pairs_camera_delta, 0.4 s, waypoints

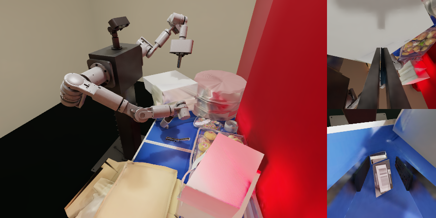R -1 115 1218, -34 47 82, 55 -61 57, 43. L 111 -314 1165, -13 99 9, 92 15 -37, 0. Camera 803, 0 -83 -56

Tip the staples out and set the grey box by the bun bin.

R: position x=-1 y=+4 z=+0 rotation rx=+0.1 ry=-0.4 rz=-0.4 grip=-5 | L: position x=+0 y=+0 z=+0 rotation rx=-0.1 ry=+0.0 rz=-0.1
